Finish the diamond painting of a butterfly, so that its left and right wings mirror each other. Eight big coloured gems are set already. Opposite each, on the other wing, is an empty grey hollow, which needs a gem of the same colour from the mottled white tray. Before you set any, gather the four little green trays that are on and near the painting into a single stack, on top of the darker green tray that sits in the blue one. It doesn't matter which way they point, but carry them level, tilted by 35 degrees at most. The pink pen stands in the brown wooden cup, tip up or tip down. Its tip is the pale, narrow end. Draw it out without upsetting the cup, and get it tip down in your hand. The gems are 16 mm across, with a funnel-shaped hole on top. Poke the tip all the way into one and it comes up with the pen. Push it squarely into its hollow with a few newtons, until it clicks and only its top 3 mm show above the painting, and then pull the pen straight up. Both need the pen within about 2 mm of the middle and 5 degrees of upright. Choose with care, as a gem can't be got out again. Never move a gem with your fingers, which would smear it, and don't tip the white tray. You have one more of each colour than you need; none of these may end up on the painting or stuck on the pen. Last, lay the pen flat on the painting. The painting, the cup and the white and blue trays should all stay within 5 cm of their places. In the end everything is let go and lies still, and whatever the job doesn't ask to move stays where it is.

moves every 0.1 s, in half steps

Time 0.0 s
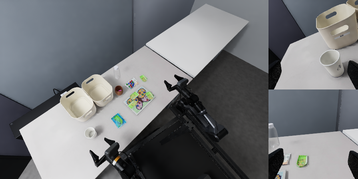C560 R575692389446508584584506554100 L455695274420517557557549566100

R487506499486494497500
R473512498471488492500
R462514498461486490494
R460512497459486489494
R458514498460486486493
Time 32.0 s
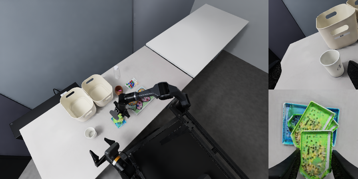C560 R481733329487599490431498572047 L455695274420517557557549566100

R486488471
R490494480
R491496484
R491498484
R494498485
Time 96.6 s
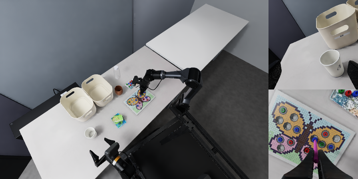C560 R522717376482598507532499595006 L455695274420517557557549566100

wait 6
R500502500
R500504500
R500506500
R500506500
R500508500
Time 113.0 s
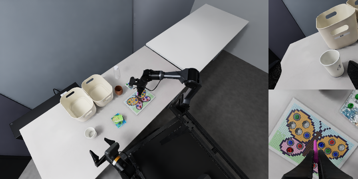C560 R515712373480598506522498597006 L455695274420517557557549566100

R482500585497522497495
R488502565497518497495
R487502564497518497495
R485500571497520497495
R484500582497524497495
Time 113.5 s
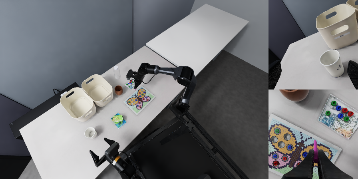C560 R511712388481598509535498594006 L455695274420517557557549566100

R489500565497518497495
R490500567497520497495
R488500572497522497495
R486500577497524497495
R490502567497520497495
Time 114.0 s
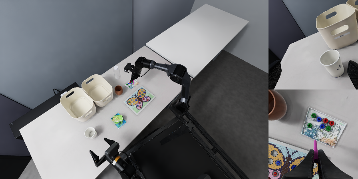C560 R507712402482598510547499588006 L455695274420517557557549566100

R495504556497516497495
R498506548499512496495
R500508543499510496495
R502508536499508496495
R502506532499508496495
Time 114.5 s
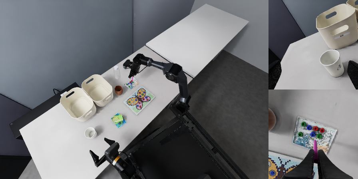C560 R504713410482598511552500585006 L455695274420517557557549566100

R504504526499506496495
R506508519499506496495
R507512512
R508514510
R506514509
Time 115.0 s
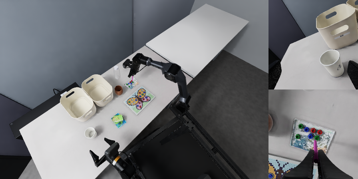C560 R504714412483598511554500584006 L455695274420517557557549566100

R506514509
R506514509
R507514508
R507514508
R507512508
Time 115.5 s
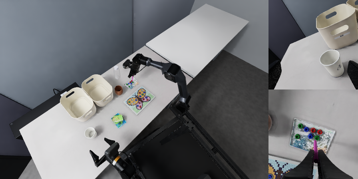C560 R504715412483598511554500584006 L455695274420517557557549566100

R506508509
R506508509
R506508509
R505506507
R502504506
R501502504
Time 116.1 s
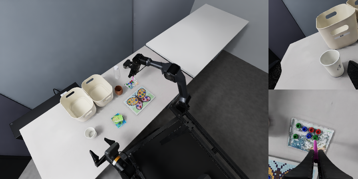C560 R505716413484598511555499584006 L455695274420517557557549566100

hold
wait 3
R498502501
R496504501
R496506501
R498506501
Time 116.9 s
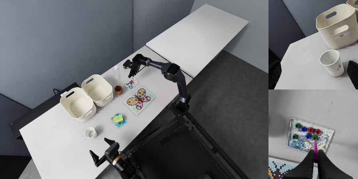C560 R505717413485598511555499583006 L455695274420517557557549566100

R498506501
R498508501
R500510500
R501512497
R501512497
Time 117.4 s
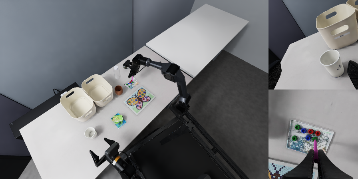C560 R505718414484598511555499583006 L455695274420517557557549566100

R501512497
R501514497
R501518497
R503520497
R504522494
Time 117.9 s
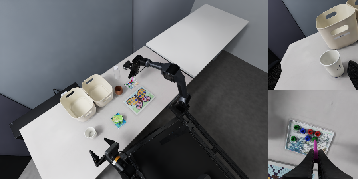C560 R505720414484598512555499583006 L455695274420517557557549566100

R506518493
R506516493
R504516494
R504514494
R501494497
R497476499
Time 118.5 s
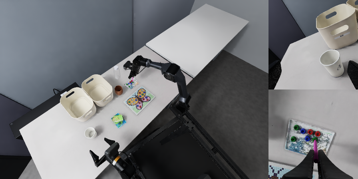C560 R505720414483598512555499583006 L455695274420517557557549566100

R499462498
R501452497
R521458477499498498495
R539466458499496498495
R554478442500494500495
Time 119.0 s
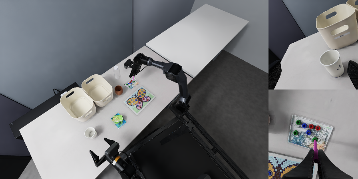C560 R508714411485598511555499584006 L455695274420517557557549566100

R556488434500492500495
R547494436501490502495
R545494436501490504495
R543494440501490504495
R538494444501490504495
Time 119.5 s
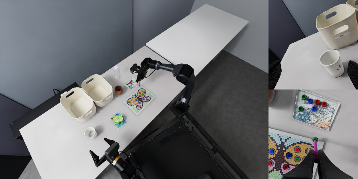C560 R520713399485598510552499585006 L455695274420517557557549566100

R525494455501490504495
R521498461501492504495
R517500467501492504495
R516500470501494504495
R513500473501494502495
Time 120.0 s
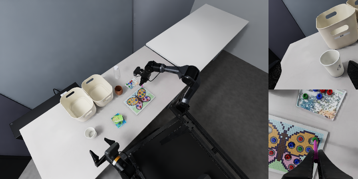C560 R526714393484598510550499587006 L455695274420517557557549566100

R510498477501494502495
R503502481
R499506487
R496506491
R497504493
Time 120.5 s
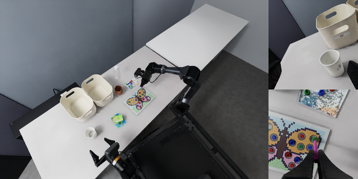C560 R527716392484598510549499587006 L455695274420517557557549566100

R497504493
R498504490
R498504490
R498504490
R499502492
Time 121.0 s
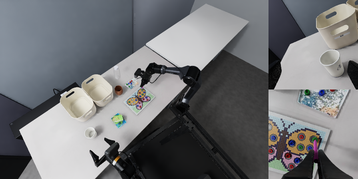C560 R527716392484598511549499587006 L455695274420517557557549566100

R499502492
R499500492
R499500492
R497500493
R498498494
hold
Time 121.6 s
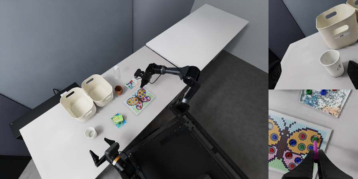C560 R526717391484598510548499588006 L455695274420517557557549566100

hold
hold
R499500498
R499502498
R500504500
R500506500
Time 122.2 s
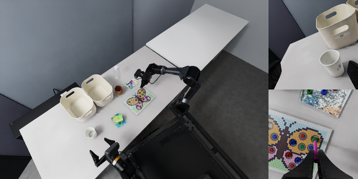C560 R526717390484598510548499588006 L455695274420517557557549566100

R500506500
R500506500
R500506500
R500508500
R498508501
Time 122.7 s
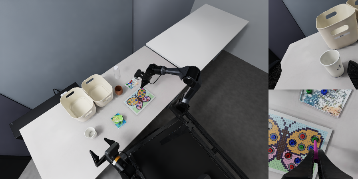C560 R527718390483598511548499588006 L455695274420517557557549566100

R498510501
R500512500
R500516500
R504522499
R507528497
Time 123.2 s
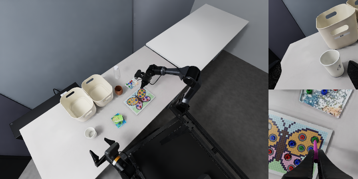C560 R527720390482598511548499588006 L455695274420517557557549566100

R507526497
R506520498
R506518498
R506518498
R506518498
R506518498
R501498502
R495478504
R497466503
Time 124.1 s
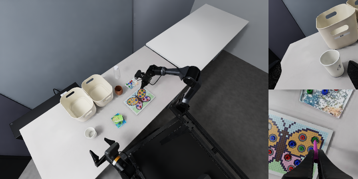C560 R526719390482598511548499588006 L455695274420517557557549566100

R497454503
R480458519
R461460533500504500495
R444472548
R440486554497506499495
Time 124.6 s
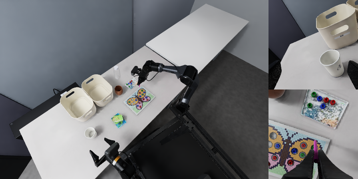C560 R519712395482598511548499588006 L455695274420517557557549566100

R447494551497506497495
R447496551497506497495
R451496550499506496495
R454496547499506498495
R469496534499506498495
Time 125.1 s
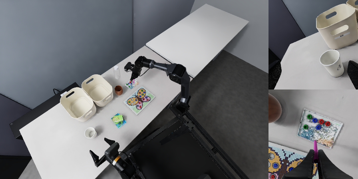C560 R507712404482598511549499587006 L455695274420517557557549566100

R477498529497506497495
R481500527497506497495
R484502526497506499495
R487502522
R490500519
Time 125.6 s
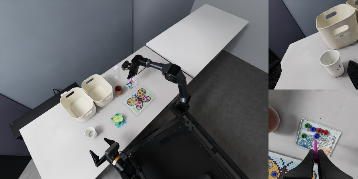C560 R502713408482598511550499587006 L455695274420517557557549566100

R497504514
R502508510
R503508507
R503508507
R503510507
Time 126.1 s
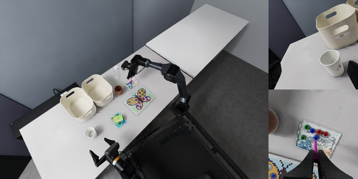C560 R501714409483598511550499587006 L455695274420517557557549566100

R503510507
R503510507
R503508507
R503506507
R503504507
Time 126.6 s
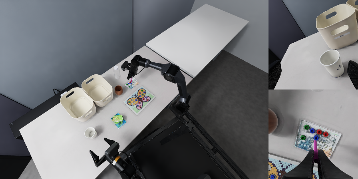C560 R501715409483598511550499587006 L455695274420517557557549566100

R503504507
R503502507
R500500504
hold
hold
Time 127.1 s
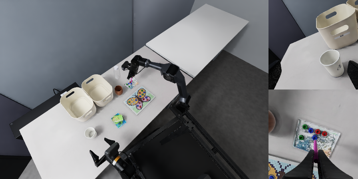C560 R502716410484598511551499586006 L455695274420517557557549566100

R498496501
R498496501
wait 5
R502502499
R501504497
R501508497
R501510497
R501512497
R501514497
R501514497
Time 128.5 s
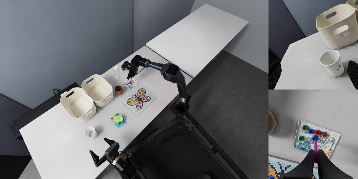C560 R502717410483598511551499586006 L455695274420517557557549566100

R501514497
R501516497
R501518497
R501520497
R501522497
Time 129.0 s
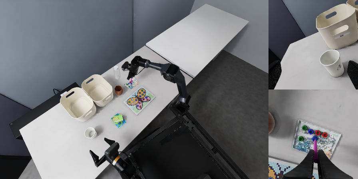C560 R502718410483598511551499586006 L455695274420517557557549566100

R503526497
R505528496
R505524496
R502518495
R502516495
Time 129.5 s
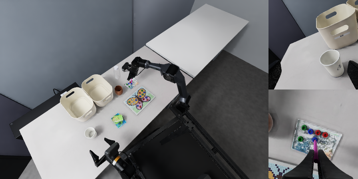C560 R502720410483598511552499586006 L455695274420517557557549566100

R503516497
R499496498
R496476500
R496462500
R499450498
R504458466499492498495
R505468438499486496495
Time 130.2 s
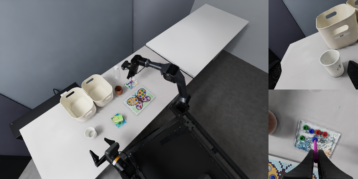C560 R501715409483598511551500586006 L455695274420517557557549566100

R502474435501486497495
R503484421501482497495
R506492413499478498495
R506494409500476500495
R499492429503480503495
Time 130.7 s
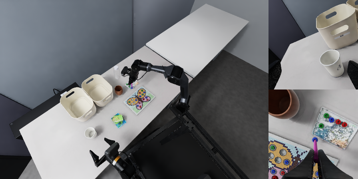C560 R503714393484598507540500592006 L455695274420517557557549566100

R497490428503478503495
R497490424503476503495
R499492412501474504495
R499492429501478504495
R499492427501476504495
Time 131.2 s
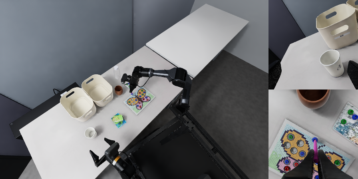C560 R503714378483598505527500596006 L455695274420517557557549566100

R499492423503476503495
R501492416503474503495
R501492428501478502495
R499494440501482502495
R500496452501488504495
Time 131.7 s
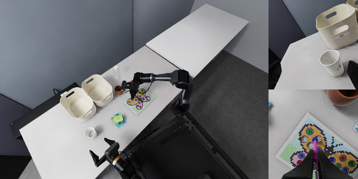C560 R503714364482598503514500599006 L455695274420517557557549566100

R500498457501488504495
R500498463501490504495
R501496470501494504495
R501494476501494502495
R500498483
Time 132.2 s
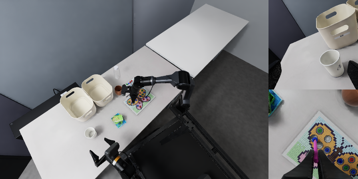C560 R503715358482598502510500600006 L455695274420517557557549566100

R501502491
R500504494
R500506496
R500504496
R500504496
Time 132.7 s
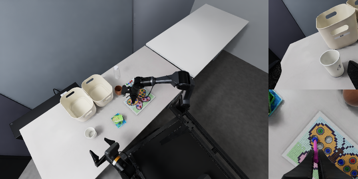C560 R503716358481598502509500600006 L455695274420517557557549566100

R500504496
R500504496
R500502496
R500500496
R502500495
R502502495
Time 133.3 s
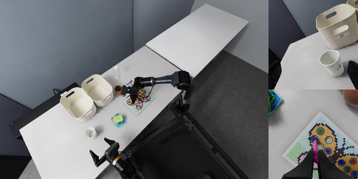C560 R503717358481598502509500600006 L455695274420517557557549566100

R500500496
hold
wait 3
R500500500
R501502502
R501504502
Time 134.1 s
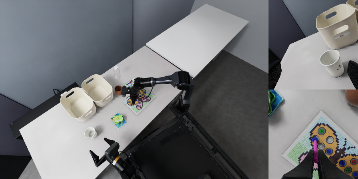C560 R503717357481598502509500600006 L455695274420517557557549566100

R501504502
R501506502
R501506502
R501508502
R501508502
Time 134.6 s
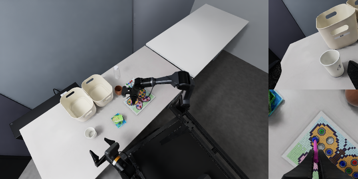C560 R503718357480598502509500600006 L455695274420517557557549566100

R501510502
R501510502
R501514502
R503518501
R506524500
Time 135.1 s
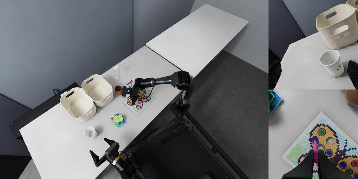C560 R503719357480598502509500600006 L455695274420517557557549566100

R511530500
R509526501
R508520499
R508520499
R506520500
